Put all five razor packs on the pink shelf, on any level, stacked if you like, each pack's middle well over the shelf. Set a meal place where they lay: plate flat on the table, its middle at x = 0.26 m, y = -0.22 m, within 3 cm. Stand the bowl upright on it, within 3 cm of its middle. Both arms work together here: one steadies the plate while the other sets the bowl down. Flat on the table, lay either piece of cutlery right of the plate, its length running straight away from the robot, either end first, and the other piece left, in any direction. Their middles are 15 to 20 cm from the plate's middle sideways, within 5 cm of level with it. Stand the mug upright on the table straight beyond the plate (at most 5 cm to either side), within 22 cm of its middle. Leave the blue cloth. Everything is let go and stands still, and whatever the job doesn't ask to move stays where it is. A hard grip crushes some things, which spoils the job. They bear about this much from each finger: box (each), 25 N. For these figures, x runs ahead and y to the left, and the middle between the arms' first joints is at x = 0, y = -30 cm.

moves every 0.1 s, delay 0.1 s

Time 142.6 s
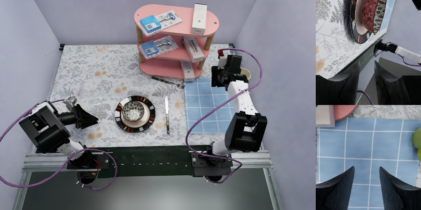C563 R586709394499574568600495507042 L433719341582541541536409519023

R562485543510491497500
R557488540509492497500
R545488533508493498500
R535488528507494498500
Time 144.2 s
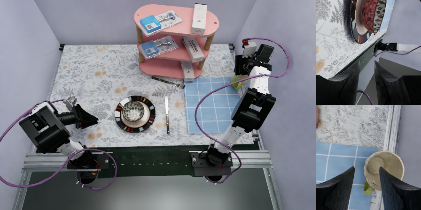C563 R616707412496567574599491513042 L433719341582541541536409519023

hold
hold
hold
hold
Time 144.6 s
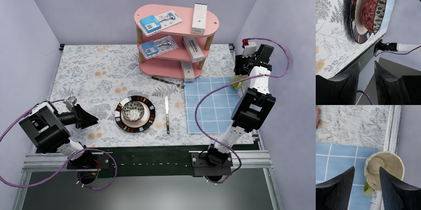C563 R616707412496566575599491514042 L433719341582541541536409519023

hold
hold
hold
R500509498
R500517498
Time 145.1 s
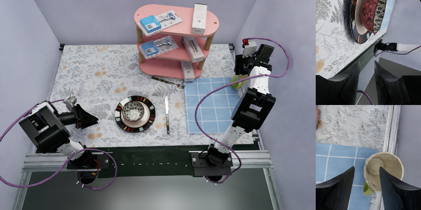C563 R616707413496566575599491513042 L433719341582541541536409519023

R500526496
R499534494498499501500
R500534495
R500531497
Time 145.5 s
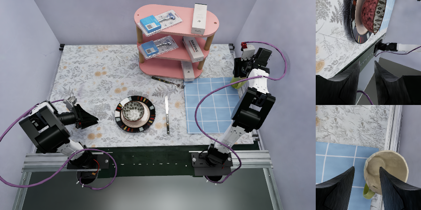C563 R616713412496566575599491513042 L433719341582541541536409519023

R500525498
R498520499499499501500
R499510500500500500500
R499504500
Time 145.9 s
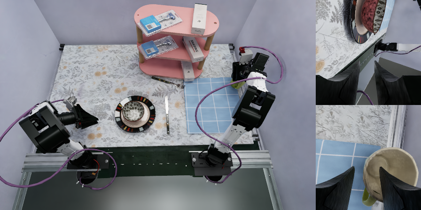C563 R617719412496567574599491514042 L433719341582541541536409519023

R498502499
R498503498
R498503498
R498503497
R498503498499500501460
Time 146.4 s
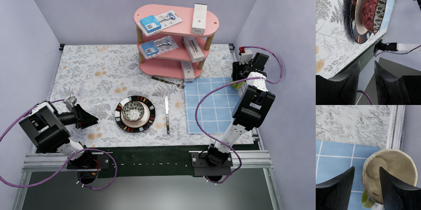C563 R617719412496566575599491514042 L433719341582541541536409519023

R497503497499500501460
R498503497499500501472
R499502498499500500490
R499502498499500500490
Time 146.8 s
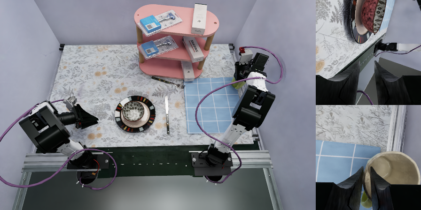C563 R617720412495566575599492514011 L433719341582541541536409519024

R499502498500500500490
R498496497
R498490497499500500490
R498480497
R499470498
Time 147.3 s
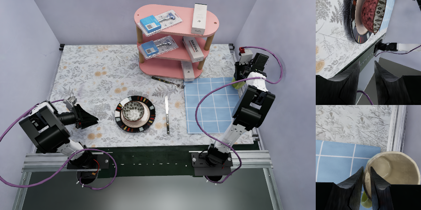C563 R616720412495566575599492514011 L433719341582541541536409519024

R499464498
R500458500
R503459505505500497490
R504461508507500496490
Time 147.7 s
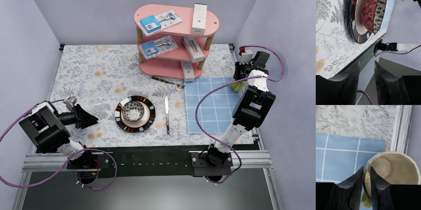C563 R615719409493571570599497514011 L433719341582541541536409519024

R505464509508500495490
R505464509508500495490
R506463511509500495490
R506463511509500495490
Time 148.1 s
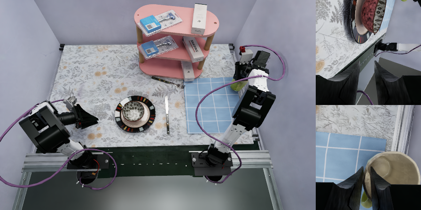C563 R615718408492573568599498514011 L433719341582541541536409519024

R506465511509500495490
R504472508508500496490
R502482504505500497490
R501493502
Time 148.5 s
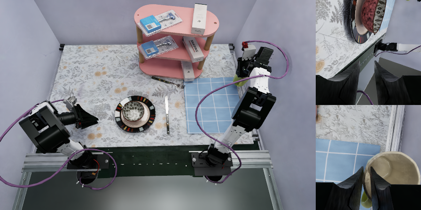C563 R616710411494568573599493514011 L433719341582541541536409519024

R501501503
R501504503
R501503503
R501503502
R502504502
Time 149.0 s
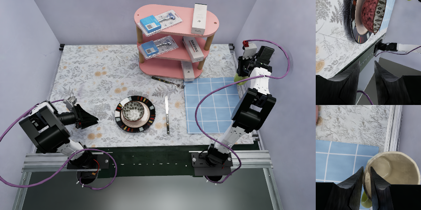C563 R616708411495567574599492514011 L433719341582541541536409519024

R501504502
R501504501
R500505501
R500505500
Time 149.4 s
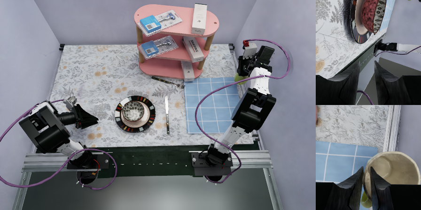C563 R616708411496566575599492513011 L433719341582541541536409519024

R500505500
R500505500
R500504500
R500503500
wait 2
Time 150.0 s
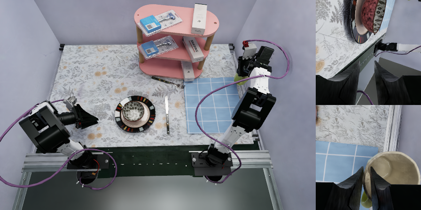C563 R616709411495567574599492513011 L433719341582541541536409519024

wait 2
R490500493499497501490
R480501486498494501490
R464496476497489501490
R450492466497486502490
R433482456498481503490
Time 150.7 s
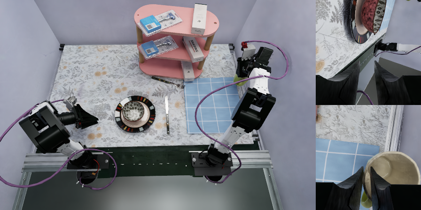C563 R614710409494568573598491516011 L433719341582541541536409519024

R423474451499478504490
R419474448499477504490
R417480447497476504490
R415488448495476504490
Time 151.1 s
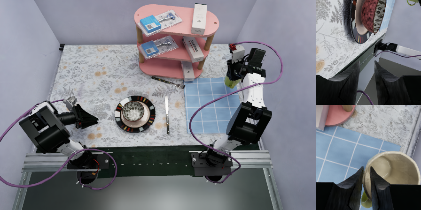C563 R595700399481566573593489534011 L433719341582541541536409519024

R415494450494476504490
R416500453493478505490
R417502456492480505490
R417504464493481504490
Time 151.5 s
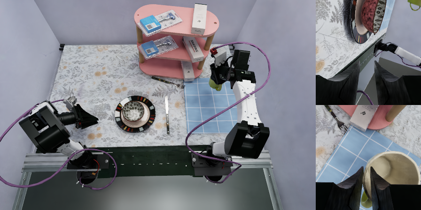C563 R569693388464566567582488556011 L433719341582541541536409519024

R417505471494481503490
R418508480496482502490
R420509488497483501490
R421513499499484501490
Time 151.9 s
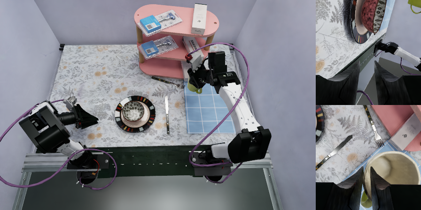C563 R541692380447566554565491575011 L433719341582541541536409519024

R422517508499484501490
R423519517501485501490
R424518521502484502490
R423517524503483502490
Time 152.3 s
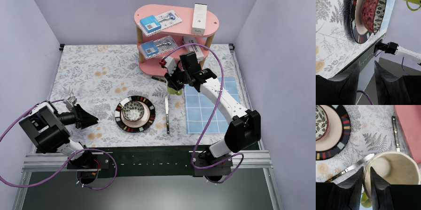C563 R516699380438568539548493587011 L433719341582541541536409519024

R423518524504481502490
R425518522503481502490
R427518518503481503490
R435516513501482503490
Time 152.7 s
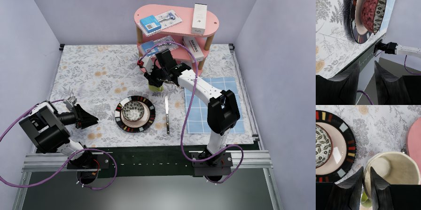C563 R492708388433568529532492594011 L433719341582541541536409519024

R442515509500483502490
R454511506500486502490
R464509503499488502490
R480515496498492501490
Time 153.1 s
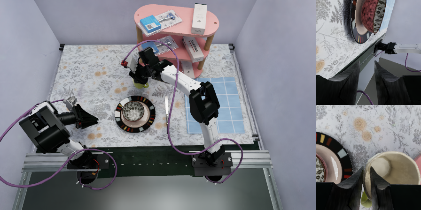C563 R474713395428566522519489598011 L433719341582541541536409519024

R490521493497494500490
R497522490496496500490
R498521489496496500490
R500516491497497500490
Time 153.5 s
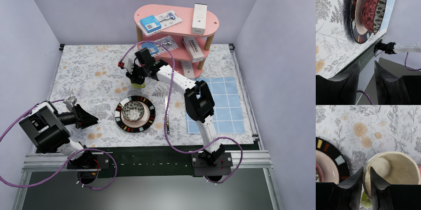C563 R470717396428566520516489598011 L433719341582541541536409519024

R502511494497498500490
R502508494497498500490
R501507494497498500490
R500507492497498500490
R500507492497498500490
R500507492497498500490
R501507493497498500490
R501507493497498500490
R501507493497498500490
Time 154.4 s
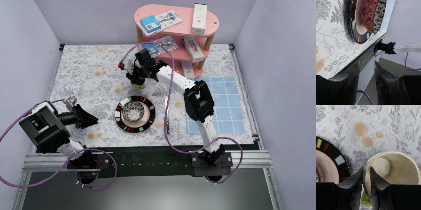C563 R470718395428566519516490598011 L433719341582541541536409519024

R500505495
R500502497
hold
hold
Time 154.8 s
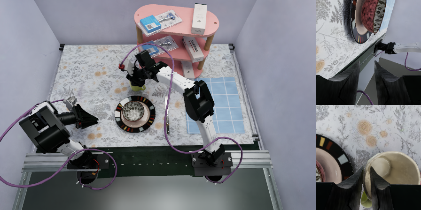C563 R471720394427567516514492599011 L433719341582541541536409519024

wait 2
R501502500 L495497500498498503500
R501503500 L490494500497496506500
R500503500500500500526 L480489501499493514500
R500501500501500500526 L470484503501491520500
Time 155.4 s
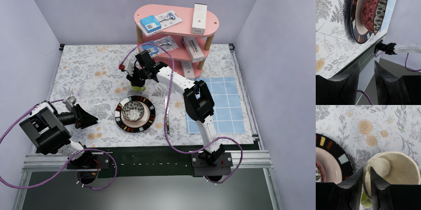C563 R471720393427567516514492599011 L432719341580543542538410520024

R499500501501500500523 L459479506504489527500
R503503498 L452476507505487531500
R505498494497501497500 L445475508506485535500
R506491492496501497500 L440474509507484538500
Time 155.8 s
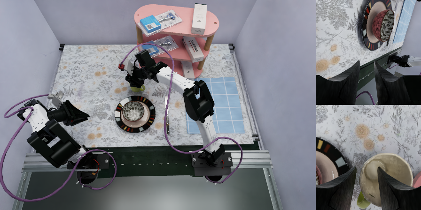C563 R469719395426564517513489598035 L420711343560558555559421519024

R506484491496501497500 L437471510507483540500
R506477492496501497500 L433469511507482541500
R505467494498502499500 L430466511508481542500
R506462494 L428463511509480542500
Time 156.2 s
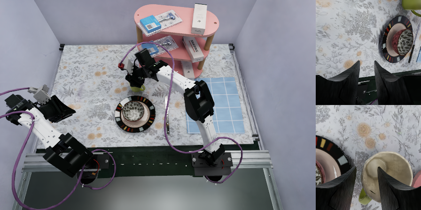C563 R470716394426566516513490599035 L406702344528570566581446523024

R515460498499504500500 L427459511510479542500
R523457503500506501500 L427455511511479543500
R530462507501508503500 L432455510511480540500
R535467513502510504500 L437456509511481537500
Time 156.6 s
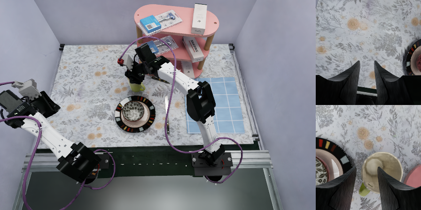C563 R471708395426564518514489598035 L390694345492568573591475533024

R545482519502513505500 L447461508510484530500
R552497521501515506500 L455466508509487525500
R559514524501516507500 L469478505505491517500
R563520528503517508500 L480487503502494511500
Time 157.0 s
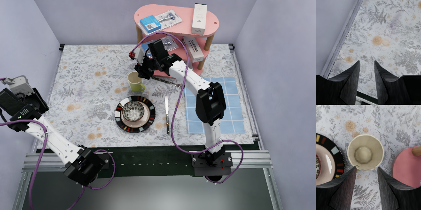C563 R484704400426561528525487596035 L380686346468559574590495543024

R561528528504516508500 L488493502501497507500
R557533527506515507500 L492494502501499505500
R546535523506512506500 L494496502500500504500
R538537519505510505500 L495497501500500503500
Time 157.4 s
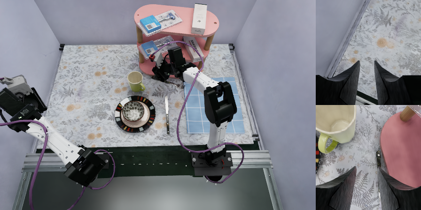C563 R505717407429558540541488590035 L378686345465559573589498545024

R526530516505507504500 L495497502
R519528514504505504500 L494495503501499503500
R512525510502504503500 L493494504502499504500
R509525506500503502500 L492494504502499504500
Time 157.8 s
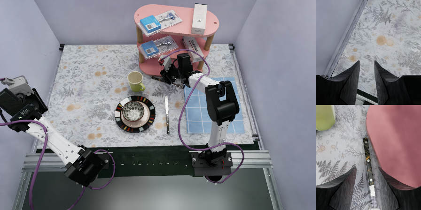C563 R514725411430553548547484587035 L379687345466560572589497545024

R507519503498503501500 L492493504502499504500
R505514501497502500500 L492493504502499504500
R505512500497502500500 L492493504502499504500
R505514499496502500500 L492493504502499504500
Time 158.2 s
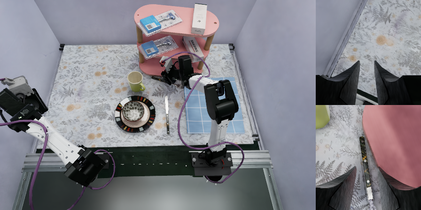C563 R514727413429550550548482586035 L379687345466560572589498545024

R506514499495503500500 L493494504502499504500
R506515498495503499500 L495496503
R506515497495502499500 L497498502
R504512497496502499500
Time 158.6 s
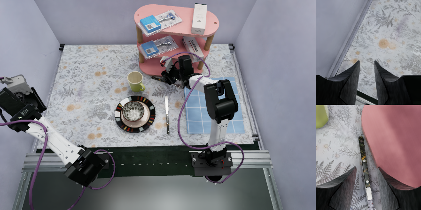C563 R515728413429550550548483586035 L377685345463557573589500545024

R503507498497502499500
R501503499
hold
hold
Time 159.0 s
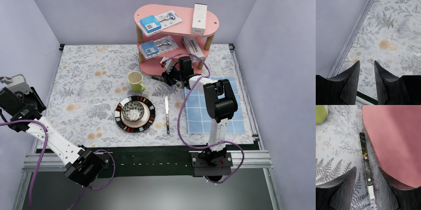C563 R515730412430552549549485586035 L377685346462557573589501546024

R503507502500502499500
R504514503500504499500
R504523503500504499500
R504528504500503499500
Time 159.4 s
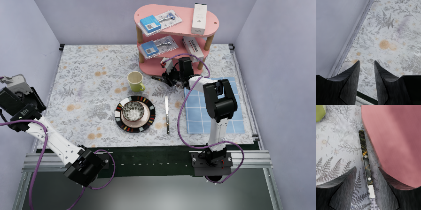C563 R516733412431553550551486585035 L377685346462557573589501546024

R503522506
R501513507503501500500
R500506505503500501500
R499505502
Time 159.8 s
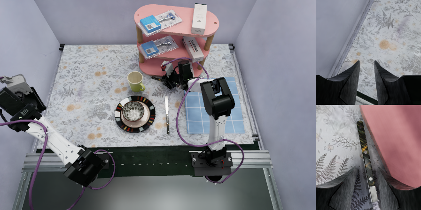C563 R517739413432553551552486584035 L377685346462557573589501546024

R500505500
R500505499
R500505499
R500506499
R500505499
R500505499
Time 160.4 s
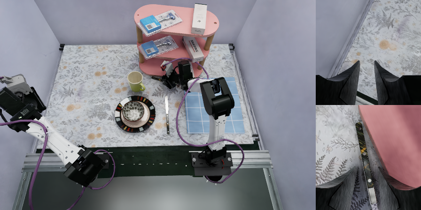C563 R516739414432552551552486584035 L377685346462557573589501546024

R501505499500499499464
R501505499500499499464
R501505498500499499477
R501504498499499499488
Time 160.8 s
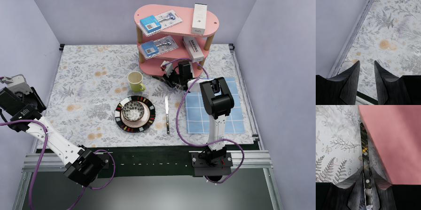C563 R516739414432552552552485584012 L377685346462557573589501546024

R501504498499500499489
R501504498499500499489
R503502494
R504501490
R506501485
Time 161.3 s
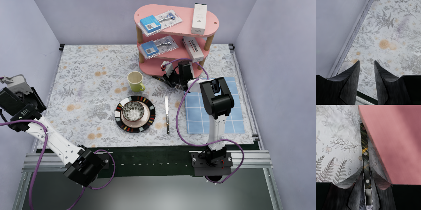C563 R516739414431551552552484584012 L377685346462557573589500546024

R508501480
R509501475496501499490
R509502474495501499490
R509500474493501499490
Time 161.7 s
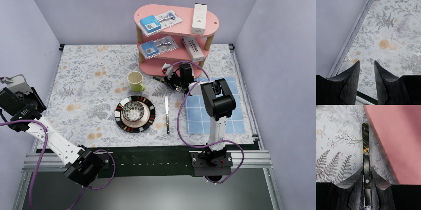C563 R517739410431550553551482584012 L377685346463557573589500546024

R508497474492501499490
R506487477492501499490
R504476479494502499490
R501468484496501500490
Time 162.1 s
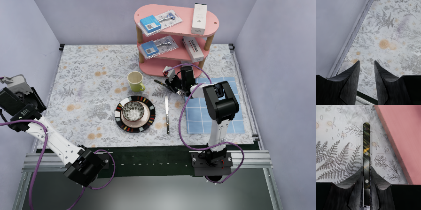C563 R519739404432553551551485585012 L377685346463557573589500546024

R499461490
R497463497503500502490
R495467503505500503490
R494469507507500503490
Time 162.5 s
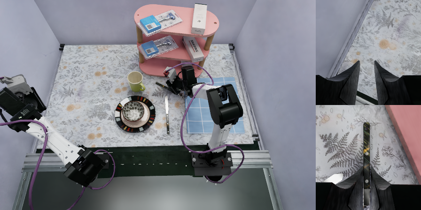C563 R521737400434558548552489585012 L377685346463557573589500546024

R494470507507500503490
R494470508507500503490
R495470508507500503490
R495472508507500503490
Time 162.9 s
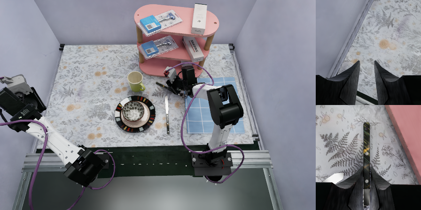C563 R521736400434558548552489585012 L377685346463557573589500546024

R495477507506500503490
R496485506504500502490
R496493505
R497496504
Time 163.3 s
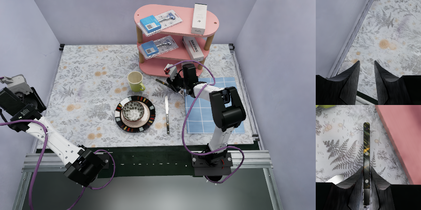C563 R521730401433554551552487584012 L377685346463557573589500546024

R498498503
R499499502
R499500502
R499500502
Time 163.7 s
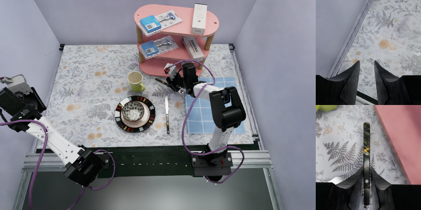C563 R520730401432553551552486584012 L377685346463557573589500546024

hold
hold
hold
R500502500
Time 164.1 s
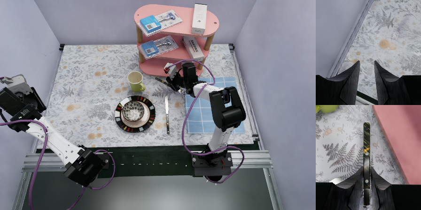C563 R520729402432553551552485584012 L377685346463557573589500546024

R500503499
R500503499
R501503499
R501503499
R501503499
R501503499
R501503499
R501503499
R501494499498501499490
R502485498497502499490
R496468496497503499490
R490452493498504499490
R478437487499506500490
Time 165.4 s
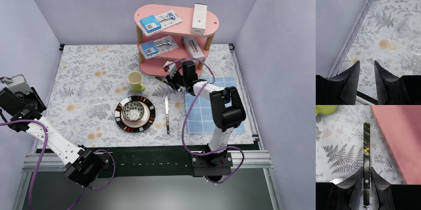C563 R519726402434554551553486583012 L377685346463557573589500546024

R470429483501507501490
R466438480500510501490
R466451479498512500490
R460469476496515499490
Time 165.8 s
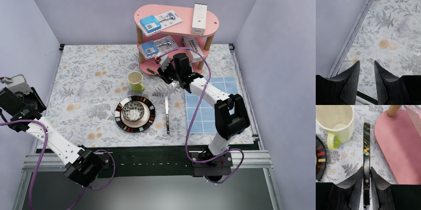C563 R506705399434550556556483581012 L377685346463557573589500546024

R453479474496517499490
R445489471497518499490
R441496471497519499490
R442509474497521498490
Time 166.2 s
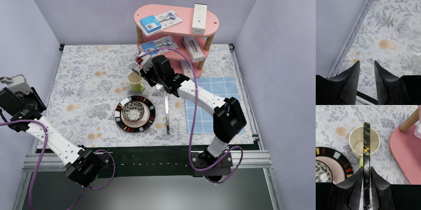C563 R486696388437549560562485577011 L377685346463557573589500546024

R445517476497522498490
R447521478498523498490
R448521479499522498490
R449525481500521499490
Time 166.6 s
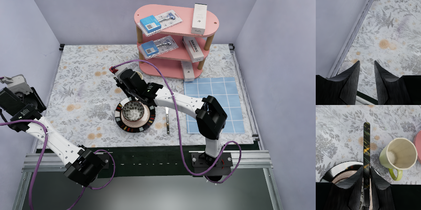C563 R462701377445552566570486570011 L377685346463557573589500546024

R450530481501520499490
R457540483501519498490
R462548485501518498490
R472554488501516497490
